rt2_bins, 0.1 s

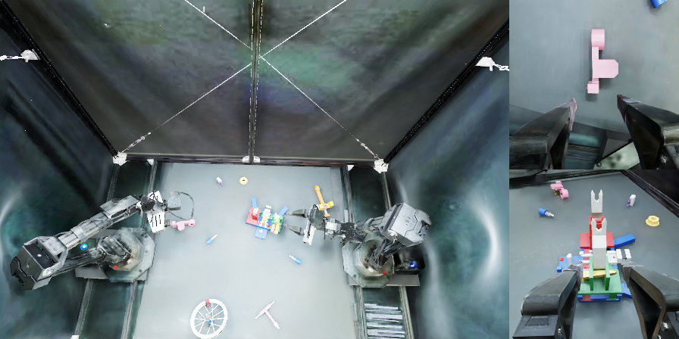R 133 -147 107, 26 93 -26, 96 -27 0, 37. L 130 314 96, 4 -31 -95, -96 -27 5, 43. Camera -202 5 1269, 43 -2 -90, 2 -100 3

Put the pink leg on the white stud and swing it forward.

0 128 128 128 128 128 128 96 128 129 125 129 129 126 69
